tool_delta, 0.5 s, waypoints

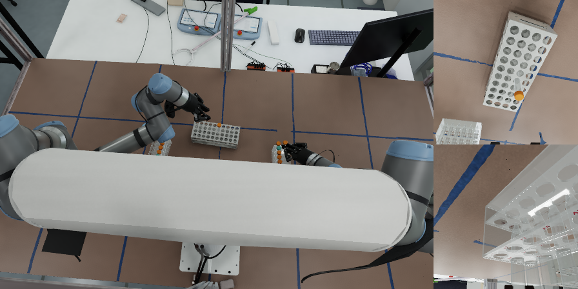R 339 1278 577, -50 55 67, -81 -3 -58, 15. L -42 1116 663, 55 83 8, -14 0 99, 36. Camera 1394, 0 91 42, 100 0 0

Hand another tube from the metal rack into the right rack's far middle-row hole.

R507500505500500500485 L505499500485480481499
